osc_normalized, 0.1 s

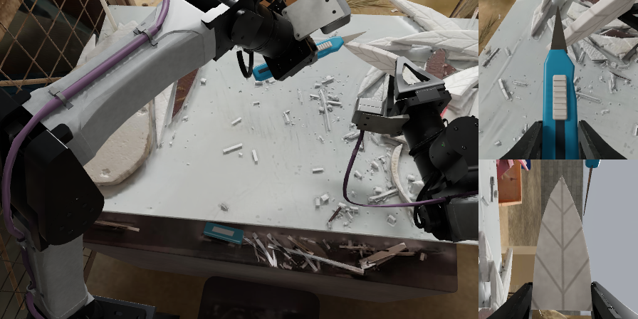R 457 -148 160, 94 35 -2, 1 1 100, 39. L 455 4 196, 39 -47 -79, -84 -53 -9, 24. Camera 58 -2 714, 36 14 -92, 17 -98 -9

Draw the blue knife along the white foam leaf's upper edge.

[0.000, 0.000, 0.000, 0.000, 0.000, 0.000, 0.27, 0.000, 0.000, 0.000, 0.005, 0.000, -0.005, 1.00]
